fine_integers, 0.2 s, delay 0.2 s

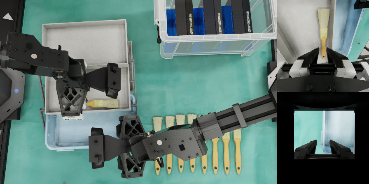R -166 67 67, -3 42 -91, 100 7 0, 39. L -42 176 101, -21 1 -98, -98 -3 21, 22. Camera -150 0 799, 18 3 -98, 1 -100 -2
-16563,6713,6729,-19114,-20415,-4174,3919,-4242,17633,10081,21436,-20931,-2418,2198

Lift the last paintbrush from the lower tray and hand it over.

-16563,6713,6729,-19114,-20415,-4174,420,-4694,17467,8428,21492,-20856,-2401,2132
